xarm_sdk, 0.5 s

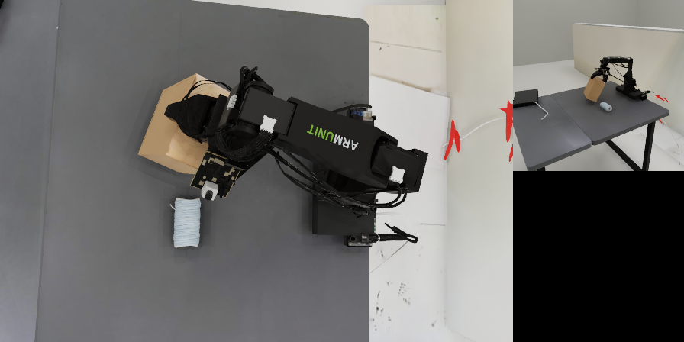R 141 -41 101, 24 -6 -97, 93 -27 25, 49. Camera 140 31 416, -14 -11 -98, -99 -3 15
arm.set_servo_cartesian([141.0, -41.3, 101.1, 165.8, -0.5, 74.1])
arm.set_gripper_position(541)

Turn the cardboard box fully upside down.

arm.set_servo_cartesian([145.5, -42.8, 68.6, 133.2, -0.2, 73.9])
arm.set_gripper_position(51)
